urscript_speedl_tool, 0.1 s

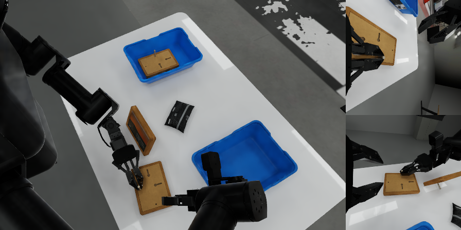R -19 795 151, -71 70 13, 70 67 22, 54. L -127 891 211, 39 47 -79, -90 3 -43, 6. Camera 934, -1 87 50, 100 1 0

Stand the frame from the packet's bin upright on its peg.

speedl(in_tool([0.000, 0.000, 0.000, 0.00, 0.00, 0.00]), a=5) # right
rq_move(115) # right
speedl(in_tool([0.011, 0.012, -0.012, 0.26, 0.06, 0.47]), a=5) # left
rq_move(255) # left
